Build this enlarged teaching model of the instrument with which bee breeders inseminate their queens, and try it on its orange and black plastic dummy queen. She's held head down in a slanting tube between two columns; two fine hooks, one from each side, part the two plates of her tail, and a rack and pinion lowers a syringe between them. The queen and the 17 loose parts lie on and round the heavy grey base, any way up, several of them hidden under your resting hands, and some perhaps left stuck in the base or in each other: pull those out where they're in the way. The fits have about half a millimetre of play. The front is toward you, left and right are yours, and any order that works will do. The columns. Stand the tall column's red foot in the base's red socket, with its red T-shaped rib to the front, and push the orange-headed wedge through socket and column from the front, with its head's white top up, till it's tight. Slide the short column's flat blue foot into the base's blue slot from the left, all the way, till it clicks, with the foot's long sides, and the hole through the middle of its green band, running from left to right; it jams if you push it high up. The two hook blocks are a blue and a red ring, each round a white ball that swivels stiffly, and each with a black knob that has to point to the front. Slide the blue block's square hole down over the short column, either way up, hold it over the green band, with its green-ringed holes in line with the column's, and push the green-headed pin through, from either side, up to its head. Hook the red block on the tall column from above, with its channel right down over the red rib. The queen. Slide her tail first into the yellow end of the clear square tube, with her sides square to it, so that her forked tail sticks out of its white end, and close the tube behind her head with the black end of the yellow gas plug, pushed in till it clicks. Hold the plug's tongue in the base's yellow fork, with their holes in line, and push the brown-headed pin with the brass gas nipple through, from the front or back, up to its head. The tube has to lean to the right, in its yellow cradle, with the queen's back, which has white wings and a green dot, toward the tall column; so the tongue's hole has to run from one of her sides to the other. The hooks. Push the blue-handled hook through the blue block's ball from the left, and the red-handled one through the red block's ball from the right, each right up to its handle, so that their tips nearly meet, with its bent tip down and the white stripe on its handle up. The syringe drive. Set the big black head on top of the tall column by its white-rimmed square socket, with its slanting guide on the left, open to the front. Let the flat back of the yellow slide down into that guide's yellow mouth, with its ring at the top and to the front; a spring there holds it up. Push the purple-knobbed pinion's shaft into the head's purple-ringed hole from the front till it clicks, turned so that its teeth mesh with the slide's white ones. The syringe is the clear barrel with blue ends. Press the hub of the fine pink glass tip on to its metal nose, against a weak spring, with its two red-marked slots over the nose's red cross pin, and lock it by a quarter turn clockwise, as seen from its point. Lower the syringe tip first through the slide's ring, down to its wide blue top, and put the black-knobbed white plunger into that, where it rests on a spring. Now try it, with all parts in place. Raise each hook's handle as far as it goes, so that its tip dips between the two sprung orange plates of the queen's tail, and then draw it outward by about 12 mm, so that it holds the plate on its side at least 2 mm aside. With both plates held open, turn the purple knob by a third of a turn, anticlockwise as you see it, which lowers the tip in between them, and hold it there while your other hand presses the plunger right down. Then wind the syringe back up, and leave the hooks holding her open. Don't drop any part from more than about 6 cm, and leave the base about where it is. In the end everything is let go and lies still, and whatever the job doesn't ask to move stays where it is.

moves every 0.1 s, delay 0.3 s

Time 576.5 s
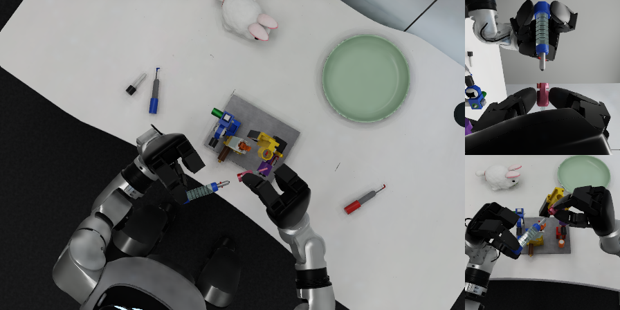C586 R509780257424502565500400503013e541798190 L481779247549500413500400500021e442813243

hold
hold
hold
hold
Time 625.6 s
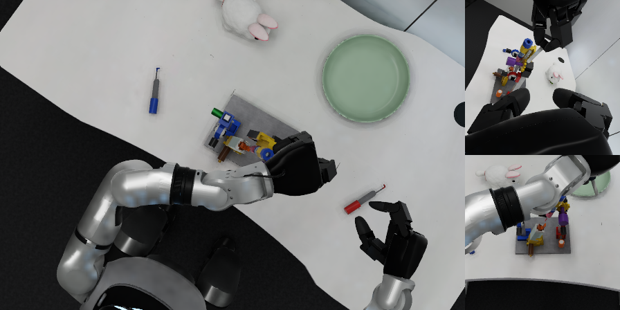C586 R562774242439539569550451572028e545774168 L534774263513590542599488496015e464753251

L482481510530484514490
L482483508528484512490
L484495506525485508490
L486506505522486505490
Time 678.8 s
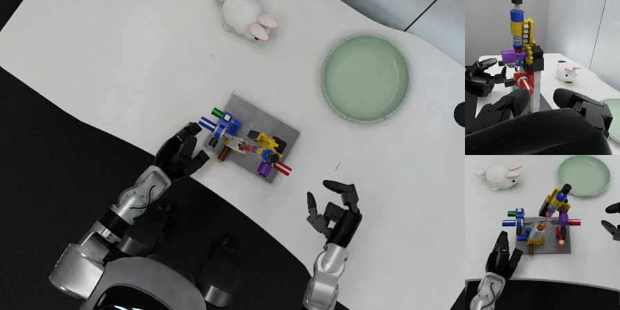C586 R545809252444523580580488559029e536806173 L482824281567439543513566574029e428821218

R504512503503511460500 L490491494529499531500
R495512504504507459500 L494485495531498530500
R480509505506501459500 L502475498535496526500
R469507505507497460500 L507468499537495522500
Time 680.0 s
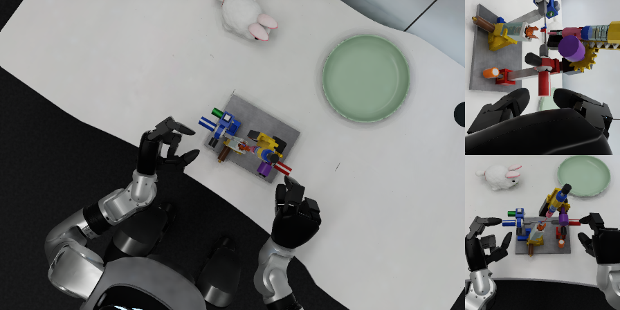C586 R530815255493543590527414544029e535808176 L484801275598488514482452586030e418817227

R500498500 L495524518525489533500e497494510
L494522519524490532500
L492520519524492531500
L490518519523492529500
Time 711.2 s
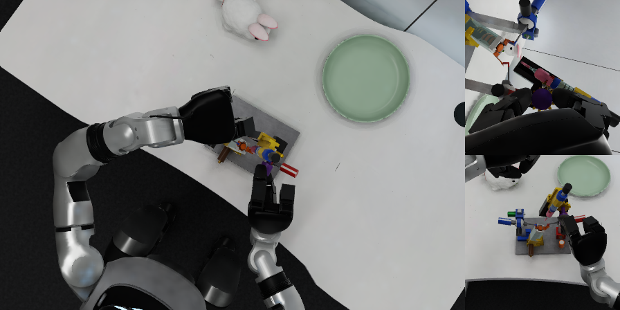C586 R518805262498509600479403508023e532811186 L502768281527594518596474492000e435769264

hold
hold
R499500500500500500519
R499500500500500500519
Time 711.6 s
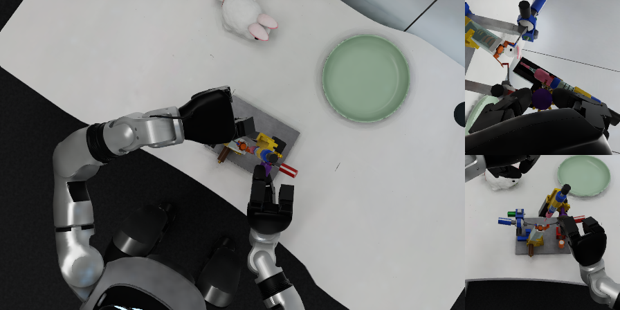C586 R518805262498509600479403508023e532811186 L502768281527594518596474492000e435769264

R500500500500500500516
R500500500500500500510
R500500500500500500508
R500500500500500500507
R500500500500500500506
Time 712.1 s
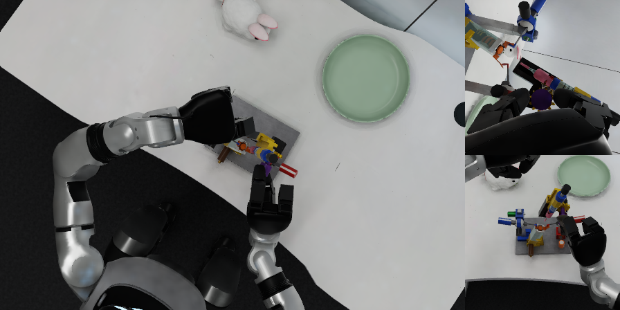C586 R518805262498509600479403508030e532811186 L502768281527594518596474492000e435769264

R500500500500500500506
R500500501500500500506
R500500501500500500505
R500500500500500500505
R501500500500500500505
R500500500500500500505
R500499492500500500505 L488499508
R501499484500500500505 L477498516
R499497479500500500505 L467499519
R497496480501500500505 L467503518
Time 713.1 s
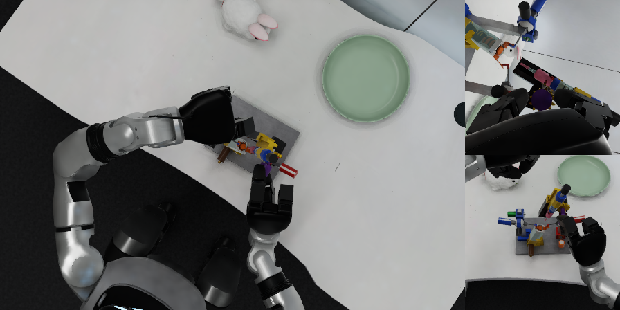C586 R518805261498509600479403509032e532811184 L501768281527594519596474492000e434769264

R497496485501500500505 L474504512
R494497485501500499505 L487502505
R491498484501500499505 L495501501
R490499483501500500505 L498502501
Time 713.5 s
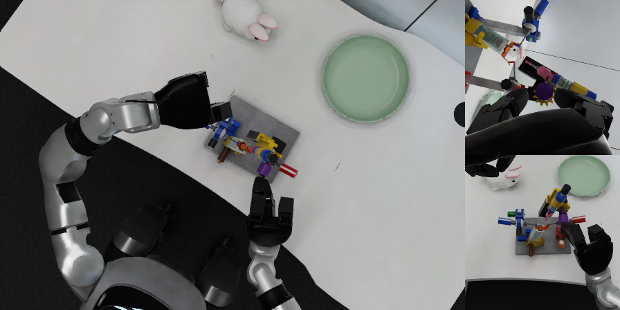C586 R518805255498510599480403509032e533811179 L490768288527594519596474493000e429768263

R491499486501499500505 L499502501
R492499489501499500505 L499502501
R493499490500499499505e495503490 L499502500
R494500491500500500505e494504490 L499502500
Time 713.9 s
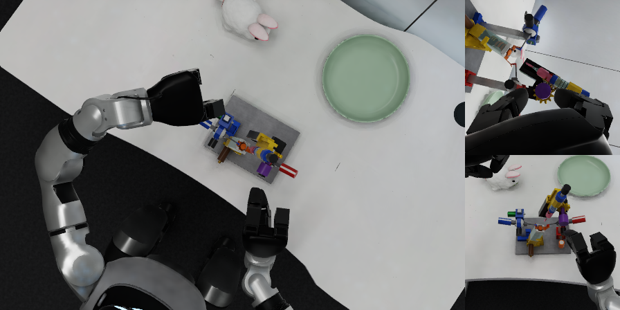C586 R515805249498509600480402509032e532811175 L489768288527594519596474492000e428768263

R494499492500500500505
R494498493501499500505
R495499493500499500505
R496500495500500500505
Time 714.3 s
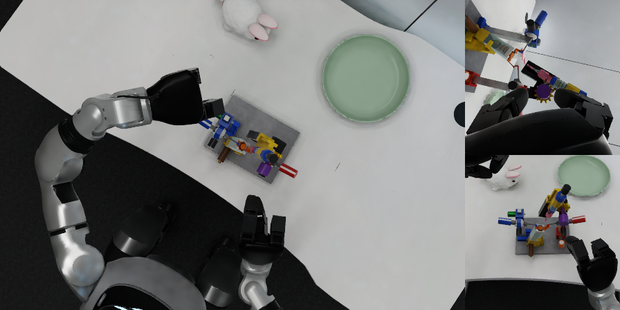C586 R513805247498509600480402508032e531812172 L489768288527594518596474492000e427768263

R497500497500500500505
R497501498499500500505
R498502498499499500505
R498502499499499500505
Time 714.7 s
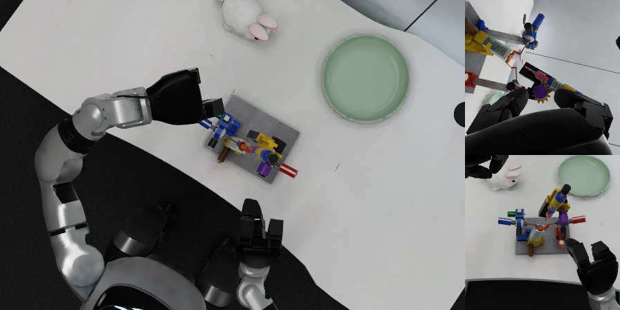C586 R513804245499508600479402508032e530812171 L489768288527595518596474493000e427768263

R498502499499499500505
R498502499499499500505
R499501499500500500505
R499500499500500500505
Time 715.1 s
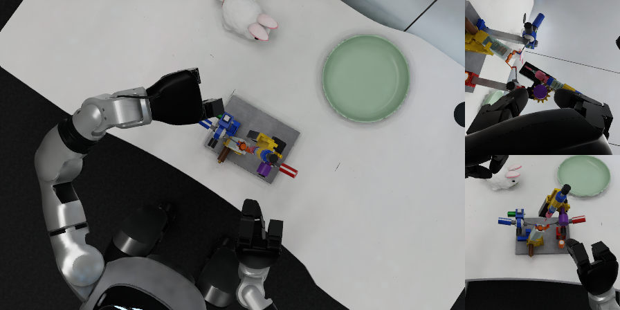C586 R512804245499509600479403508032e530812171 L489768288527595518596474492000e427768263

R499500500500500500505
R500500500500500500505
R500500500500500500505
R500500500500500500505
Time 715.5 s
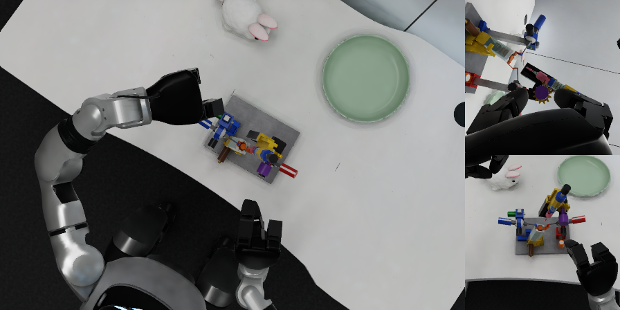C586 R512805245498509600479403508032e530812171 L489768288527595518596474492000e427768263

R500500500500500500505 L500500500500500500540
R500500500500500500505 L500500500500500500540
R500500500500500500505 L500500500500500500533
R500500500500500500505 L500500500500500500521
R500500500500500500505 L500500500500500500514
R500500500500500500505 L500500500500500500510
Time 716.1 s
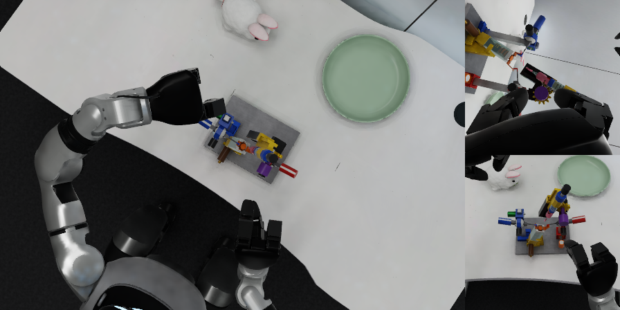C586 R512805245498509600479403508032e530812171 L489768288527595518596474492024e427768263

R500500500500500500505 L500500500500500500508
R500500500500500500505 L500500500500500500506
R500500500500500500505 L500500500500500500505
R500500500500500500505 L500500500500500500505
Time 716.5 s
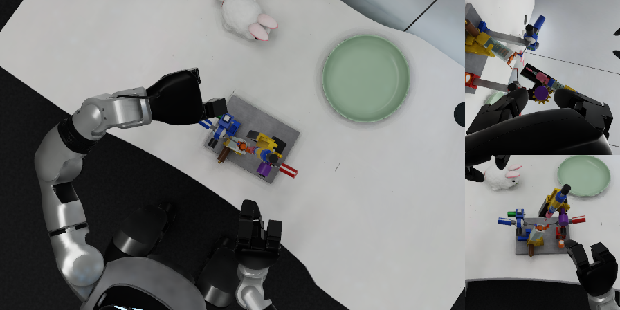C586 R512805245498509600479403508032e530812171 L489768288527595518596474492032e427768263

R500500500500500500505 L500500500500500500505
R500500500500500500505 L500500500500500500505
R500500500500500500505 L500500500500500500505
R500500500500500500505 L500500500500500500505
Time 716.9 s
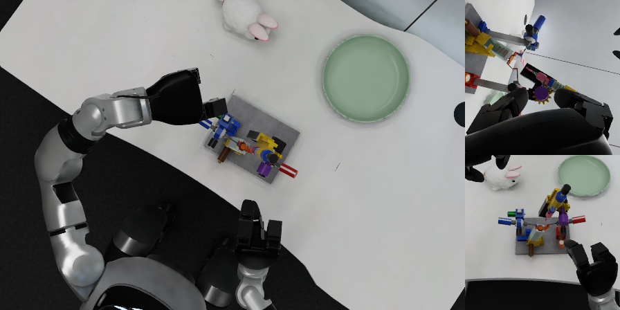C586 R512805245498509600479403508032e530812171 L489768288527595518596474492033e427768263

R500500500500500500505 L500500500500500500505
R500500500500500500505 L500500500500500500505
R500500500500500500505 L500500500500500500505
R500500500500500500505
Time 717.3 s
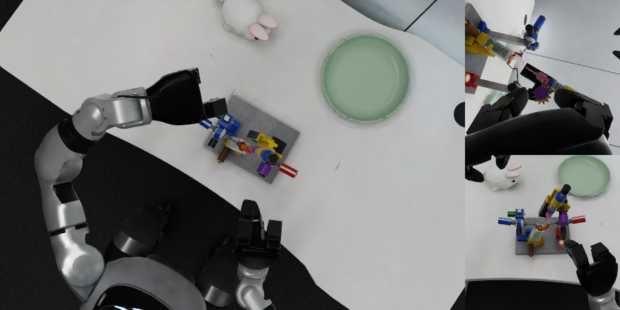C586 R512805245498509600479403508032e530812171 L489768288527595518596474492033e427768263

R500500500500500500505
R500500500500500500505
R500500500500500500505
R500500500500500500505
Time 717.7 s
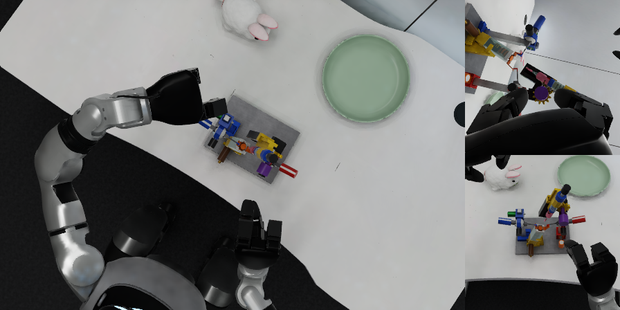C586 R512805245498509600479403508032e530812171 L489768288527595518596474492034e427768263

R500500500500500500505
R500500500500500500505
R500500500500500500505
done
